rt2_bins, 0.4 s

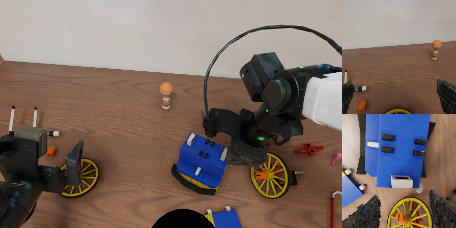R 294 -128 142, 23 17 -96, 95 -23 18, 53. L 235 253 188, 99 -2 -13, -3 -100 -8, 92. Camera -25 2 567, 70 4 -71, 9 -100 3

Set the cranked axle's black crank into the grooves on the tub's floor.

0 101 83 111 79 104 181 146 128 128 128 128 128 128 2
